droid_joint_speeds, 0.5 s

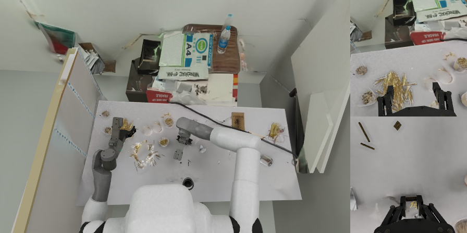R joints 80 16 -121 -70 -8 -13 53, 425 -93 18, 0 0 -100, 32 95 0, 20. L joints 5 22 4 -124 -35 61 16, 469 215 198, 80 -14 -59, -16 -99 1, 72. Camera 74 -16 1253, 39 -2 -92, -4 -100 1

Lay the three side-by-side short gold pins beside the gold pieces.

[0.03, 0.01, 0.01, -0.03, 0.03, 0.00, 0.04, 0.83, 0.00, 0.00, 0.00, 0.00, 0.00, 0.00, 0.00, 0.00]
